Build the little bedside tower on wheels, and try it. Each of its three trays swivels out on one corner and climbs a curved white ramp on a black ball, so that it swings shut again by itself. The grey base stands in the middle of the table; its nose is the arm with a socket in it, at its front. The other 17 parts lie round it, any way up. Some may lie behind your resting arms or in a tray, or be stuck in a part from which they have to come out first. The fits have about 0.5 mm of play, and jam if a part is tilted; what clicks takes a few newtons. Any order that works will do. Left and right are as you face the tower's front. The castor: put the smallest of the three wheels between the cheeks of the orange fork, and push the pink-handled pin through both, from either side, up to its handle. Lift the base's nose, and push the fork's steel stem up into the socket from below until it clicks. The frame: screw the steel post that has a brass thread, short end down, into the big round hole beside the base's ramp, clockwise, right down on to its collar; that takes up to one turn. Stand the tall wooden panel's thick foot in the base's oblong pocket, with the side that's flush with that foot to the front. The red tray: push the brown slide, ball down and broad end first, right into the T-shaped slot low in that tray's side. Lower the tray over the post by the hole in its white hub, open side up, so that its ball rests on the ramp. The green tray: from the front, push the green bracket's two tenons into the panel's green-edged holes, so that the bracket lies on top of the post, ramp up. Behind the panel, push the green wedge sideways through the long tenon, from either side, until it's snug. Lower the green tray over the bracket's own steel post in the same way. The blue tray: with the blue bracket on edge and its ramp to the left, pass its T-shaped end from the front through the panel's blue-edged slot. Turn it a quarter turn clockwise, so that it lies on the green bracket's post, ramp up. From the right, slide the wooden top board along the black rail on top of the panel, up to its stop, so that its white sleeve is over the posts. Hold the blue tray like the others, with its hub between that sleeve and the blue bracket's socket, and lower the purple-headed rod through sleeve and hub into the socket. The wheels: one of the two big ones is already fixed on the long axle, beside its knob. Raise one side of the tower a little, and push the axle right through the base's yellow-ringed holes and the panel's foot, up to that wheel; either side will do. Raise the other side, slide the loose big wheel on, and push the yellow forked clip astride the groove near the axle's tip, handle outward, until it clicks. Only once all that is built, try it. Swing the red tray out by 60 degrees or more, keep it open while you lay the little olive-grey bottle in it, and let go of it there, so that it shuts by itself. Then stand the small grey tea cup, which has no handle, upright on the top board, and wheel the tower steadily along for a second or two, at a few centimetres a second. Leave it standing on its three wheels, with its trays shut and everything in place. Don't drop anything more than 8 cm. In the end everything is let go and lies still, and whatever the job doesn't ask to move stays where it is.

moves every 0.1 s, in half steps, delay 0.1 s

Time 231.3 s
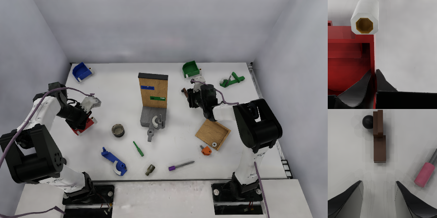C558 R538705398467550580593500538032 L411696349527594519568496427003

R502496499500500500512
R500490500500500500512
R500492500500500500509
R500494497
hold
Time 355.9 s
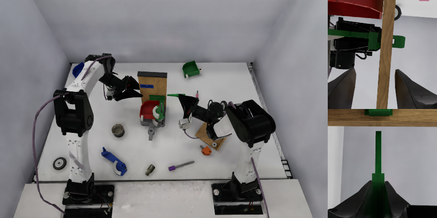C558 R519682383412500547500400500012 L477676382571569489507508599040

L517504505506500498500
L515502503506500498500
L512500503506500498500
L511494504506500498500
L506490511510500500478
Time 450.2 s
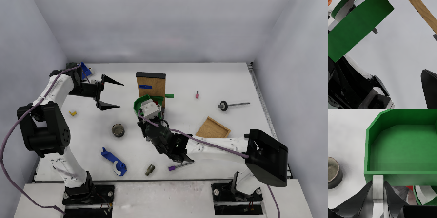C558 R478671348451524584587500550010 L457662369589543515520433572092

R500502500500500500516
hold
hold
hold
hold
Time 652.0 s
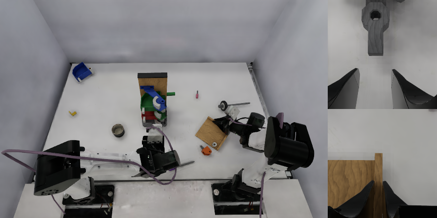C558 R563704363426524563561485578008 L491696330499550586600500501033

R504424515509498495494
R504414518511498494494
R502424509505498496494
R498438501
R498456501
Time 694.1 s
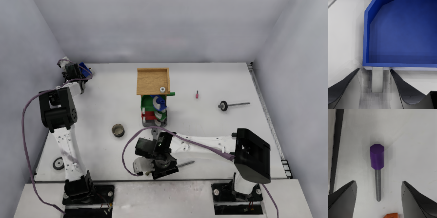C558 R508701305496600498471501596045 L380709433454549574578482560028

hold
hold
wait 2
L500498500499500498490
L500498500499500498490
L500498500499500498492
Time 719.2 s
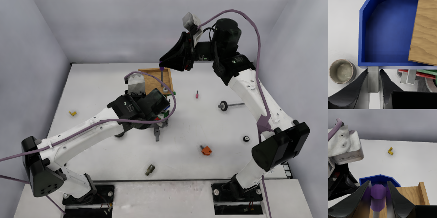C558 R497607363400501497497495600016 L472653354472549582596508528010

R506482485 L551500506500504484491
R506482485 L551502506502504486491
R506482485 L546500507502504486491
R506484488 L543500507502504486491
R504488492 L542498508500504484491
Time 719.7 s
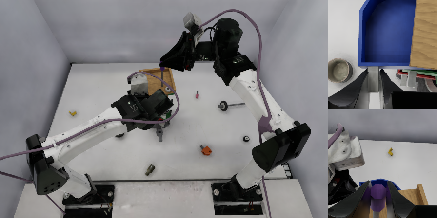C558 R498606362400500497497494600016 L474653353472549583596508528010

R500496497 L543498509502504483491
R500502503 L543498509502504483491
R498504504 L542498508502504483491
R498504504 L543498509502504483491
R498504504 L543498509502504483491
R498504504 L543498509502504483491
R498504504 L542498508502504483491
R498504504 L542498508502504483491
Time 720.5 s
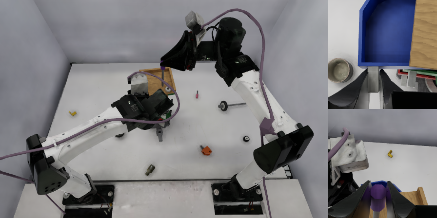C558 R498604361400500496496492600016 L474652353472549583596508528010

R500504503 L539498507502504483491
R500504503 L535498508502504486491
R500504503 L535498508502504486491
R500504503 L535498508502504486491
R500504503 L533498507502504486491
R500504503 L533498507502504486491
R500504503 L533500507502504486491
R500504503 L533500507502504486491
R500504503 L533498507502504486491
R500504503 L533498507502504486491
R500504503 L533498507502504486491
R498504501 L543498509502504486491
L551498510502504486491
L554500511502502486491
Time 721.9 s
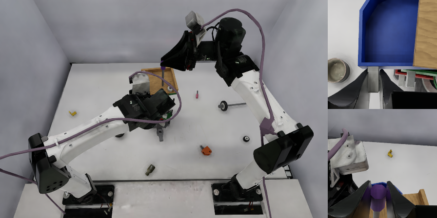C558 R498605361400500497497492600016 L477652354473549583596507527010

L542502508500502487491
L527502505500500490491
L515504503498500491491
L506502501499500493491
L498502501499502493491
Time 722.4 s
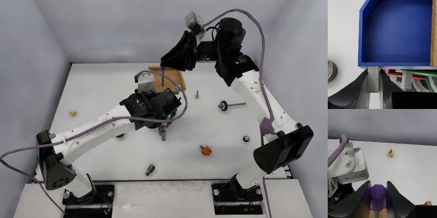C558 R498605361400500497497492600016 L481652355475549584596503527010

L493502501499502493491
L488504497499502493491
L488502497498502494491
L490500497
L494500499
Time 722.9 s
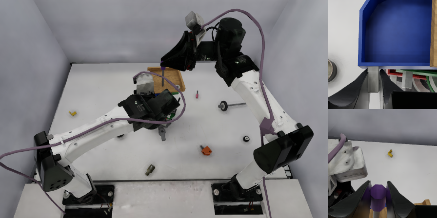C558 R498605361400500497497492600016 L481652354475549584596503527010

L496500498498502494491
L496500498498502494491
L496500498498502494491
L496500498498502494491
L496500498498502494491
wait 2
L506498501
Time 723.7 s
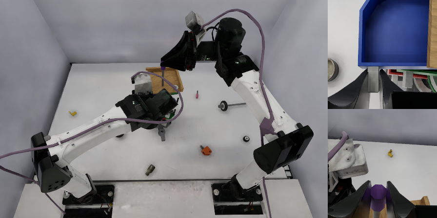C558 R498605361400500497497492600016 L479653354476550583596502527010

L507498502
L506498501
L504498502
hold
hold
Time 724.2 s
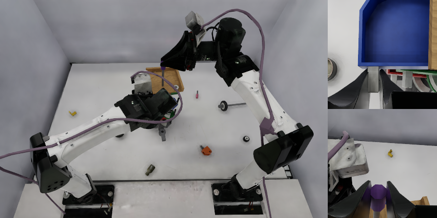C558 R498605361400500497497493600016 L480653354477550583597501526010

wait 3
L492502493
L483508488501498502491
L480508488
L483506491
L486504496
L489504496501496502491
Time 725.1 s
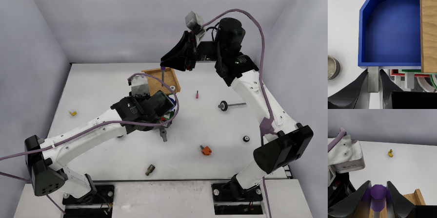C558 R498605361400500497497493600016 L477653353477550583597501526010

L488504497
L488502497503494500491
L486502496503494500491
L486502496503494500491
L483502495503494500491
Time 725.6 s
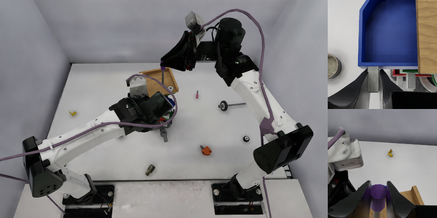C558 R498605361400500497497493600016 L476654352477550583596500526010

L481500495503494500491
L475500497502492503491
L469502499501490504491
L466504496501490507491
L462508494499490511491
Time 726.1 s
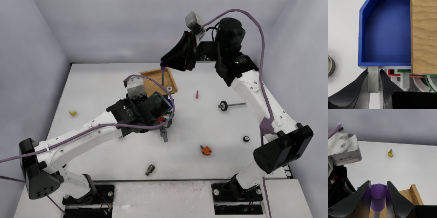C558 R498605361400500497497493600016 L477653352479550584596494527010

L469502494495488509491
L478496495489486509491
L475492491487484510491
L473492491486482514491
L466494489487480516491
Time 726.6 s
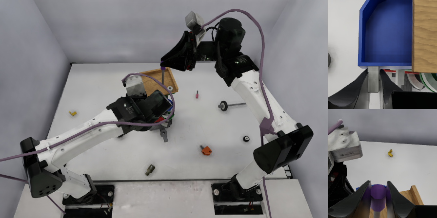C558 R498605361400500497497493600016 L478652351479553582595490531010

L460490488488478517491
L459494489491482517491
L455496492495486519491
L458496492499490521491
L462492494500494523491
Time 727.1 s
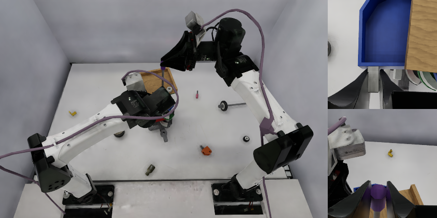C558 R498605361400500497497493600016 L478651350476558578592489537010

L462492494499494524491
L462492494500494526491
L462492494500494526491
L463492496501494524491
L463492496501494524491
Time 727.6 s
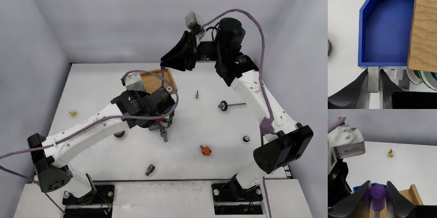C558 R498605361400500497497493600016 L478651350475558577592489537010

L463492499501494524491
L463492499501494524491
L463492499501494524491
L463492499501496524491
L465492497501496524491
L465492497500496523491
L465492497500496523491
L465492497500496523491
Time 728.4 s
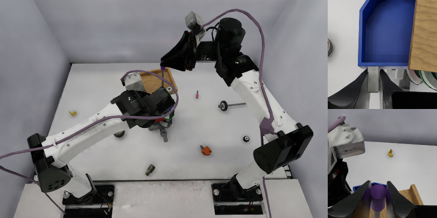C558 R498605361400500497497493600016 L478651350475558577592490538010

L468494498500496523491
L468494498500496523491
L469494499502496522491
L472494500502496522491
L472496500502496519491
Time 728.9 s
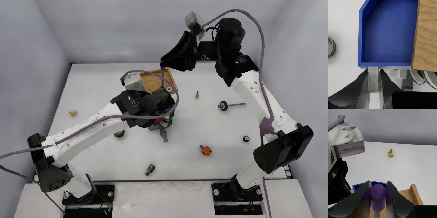C558 R498605361400500497497493600016 L477651349474558577592491538010

L473496501502496519491
L473496501502496519491
L474496500502496519491
L474496500502496519491
L474496500502496519491
L473496501502496519491
L473496501502496519491
L474496500502496516491
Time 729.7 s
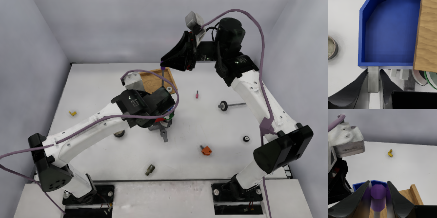C558 R498605361400500497497493600016 L476651349473558577592493538010

L479496499501498514491
L480496500501498514491
L480496500501498514491
L482496499501498514491
L482496499501498514491
L482496499501498514491
L480496500501498512491
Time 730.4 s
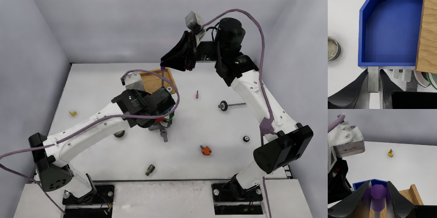C558 R498605361400500497497493600016 L476651349472557577592494538010

L480498500501498512491
L482498499501498512491
L484498500501498512491
L484498500501498512491
L484498500501498512491
L484498500500498510491
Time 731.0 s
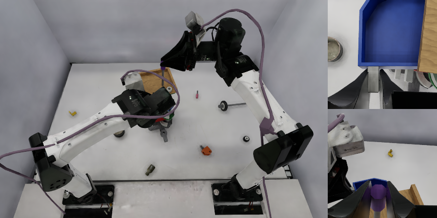C558 R498605361400500497497493600016 L475651349471557577592495538010

L484498500502498509491
L487498500502498509491
L487498500502498509491
L487498500502498509491
L486498501502498509491
L486498501502498509491
L483498501501498507491
L480498500501498507491
L480498500501498507491
L480498500501498507491
L484498500501498507491
L490498500501498507491
L490498500501498507491
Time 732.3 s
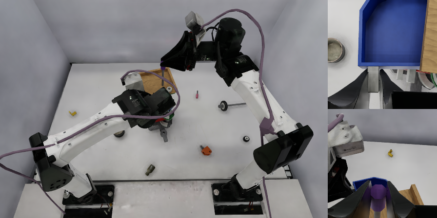C558 R498605361400500497497493600016 L475650349470556577592497539010

L493498501
L496500501
L496500501
hold
hold
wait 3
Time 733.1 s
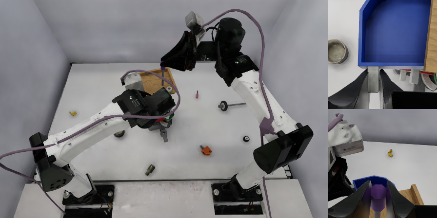C558 R498605361400500497497493600016 L474650349468555577592498539010

hold
hold
hold
hold
L505502496498500494491
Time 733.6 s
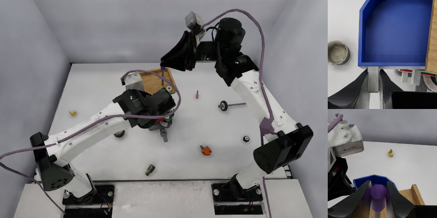C558 R498605361400500497497493600016 L473650349467555577592499539010

L509504493494498489491
L514504492494498489491
L517502492494496487491
L521502491494498487491
L525502493496500488491
L528502493496502488491
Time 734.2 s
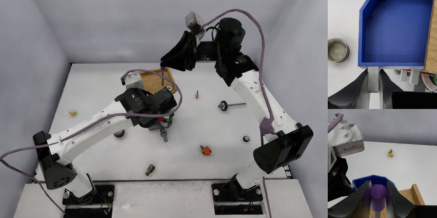C558 R498605361400500497497493600016 L474650349466556576591499541010

L530502496496502488491
L530500499497502490491
L531498504501502492491
L531500504501502492491
L530500502501502492491
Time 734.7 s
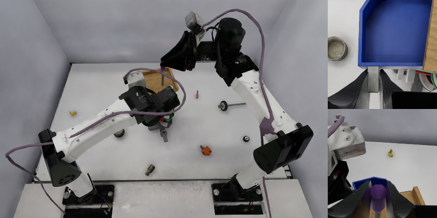C558 R498605361400500497497493600016 L476650350465556575591499542010

L524498501501502492491
L520498500501502492491
L513498500499502493491
L510498500499500493491
L510500500499500493491
L512500499499502493491
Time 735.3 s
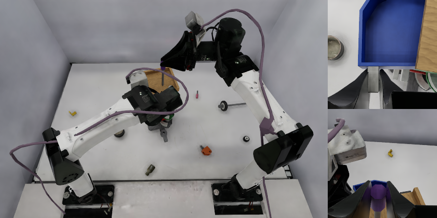C558 R498605361400500497497493600016 L478650350466556575591499542010

L512500499499502493491
L512500499499502493491
L512500499499502493491
L513500497499502493491
L513500497499502493491
L512500499499502493491
L510500500499502493491
L512500499499502493491
L512500499499502493491
L512500499499502493491
L510500500499502493491
L519502495497502490491
L527504489494504487491
L524506489494504487491
L519506488494502489491
L513504490495500494491
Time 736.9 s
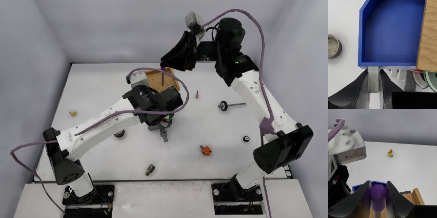C558 R498605361400500497497493600016 L478650350467557575591498542010

L508502491498500497491
L507502492
L507502492
L498504494497500502491
L492504496497498505491
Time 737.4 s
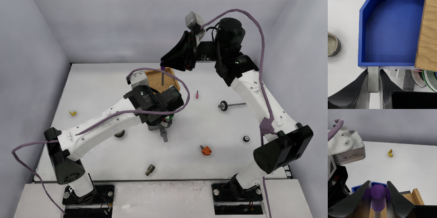C558 R498605361400500497497493600016 L479650349466557575590497543010

L502502496497500502491
L513502494496502498491
L515502496
L518502496
L518502496
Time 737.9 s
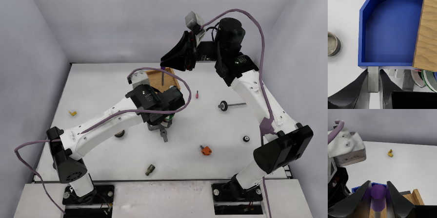C558 R498605361400500497497493600016 L480650350466557574590498543010

L520502497
L520504497
L520504497
L520502497
L515502496
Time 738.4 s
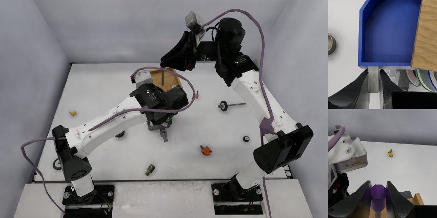C558 R498605361400500497497493600016 L482650350466558574590497543010

L511502494
L501504494497500500491
L493504495497498502491
L492504496
L492504496
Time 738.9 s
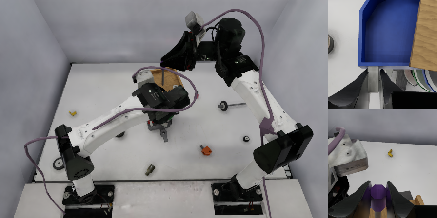C558 R498605361400500497497493600016 L483650351466558574590497543010

L493502495
L495502494
L495502494
L495502494
L495504494
L496502495
L498504497
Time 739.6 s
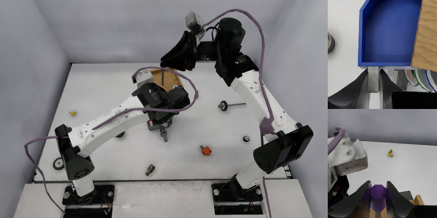C558 R498605361400500497497493600016 L483650350465558574590498544010

L498504497
L498504497
L498504497
L498504497
L498504497
L499504496
L499504496
L498504497
L499504498
hold
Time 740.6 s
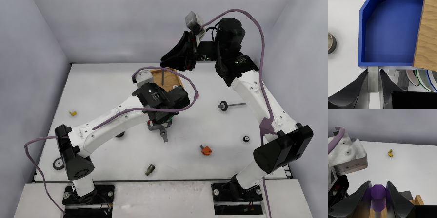C558 R498605361400500497497493600015 L483650350465558574590498544010

L491508492497504505491
L484510487495504509491
L482510486495504509491
L484504490497504505491
L487498493498504501491
L483496495500502500491
L480492498
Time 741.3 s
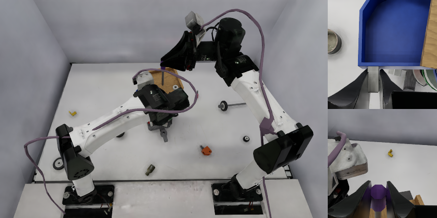C558 R498605361400500497497493600015 L481652350464558573590502543010

L480492498
L483492498
L484494500
L488496501
L494492502502498496491
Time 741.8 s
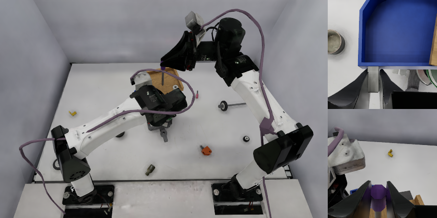C558 R498605361400500497497493600015 L480651349464558573590502543010

L501488504502498493491
L501488504502498493491
L500488503503498495491
L500494503
L497496502
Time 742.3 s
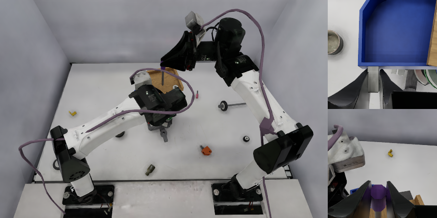C558 R498605361400500497497493600015 L480650349465558574590501543010

L497496502
L497496502
L497496502
L497496502
L497496502
L497496502
L497496502
L497496502
L497496502
L505494506503498495491
L514490512507498492491
L520492510507500492491
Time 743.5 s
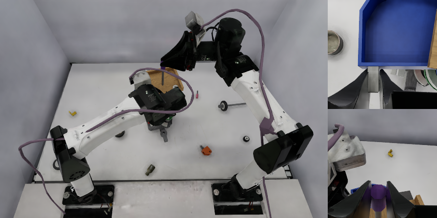C558 R498605361400500497497493600015 L480650349465558574590500543010

L526496507508502494491
L528502506506502495491
L532502508506500495491
L531504506506500498491
L527506505506500501491
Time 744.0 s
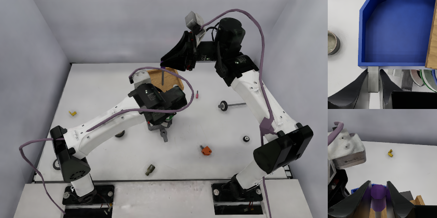C558 R498605361400500497497493600015 L481649350465558574590498544010

L524506504
L524506501
L522504503
L521504501
L516508500
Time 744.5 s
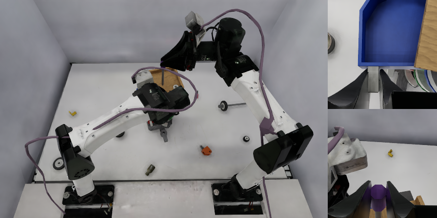C558 R498605361400500497497493600015 L483650351465557574589497545010

L512510499500502503491
L512510499
L512510499
L512510499
L512510499
L512510499
L512510499
L512510499
L510510500
L510510500
L510510500
L509508498
L509508498
